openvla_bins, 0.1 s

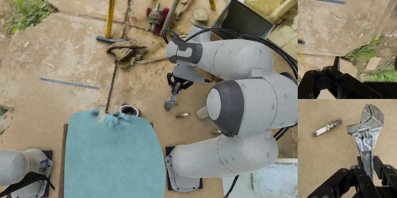R 134 -43 1020, -23 71 67, -96 -27 -4, 24. L -565 -135 645, -11 -22 97, -99 -2 -12, 87. Camera 1029, 11 -27 -96

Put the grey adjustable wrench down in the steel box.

128 128 128 128 128 128 0 128 128 128 128 128 128 255
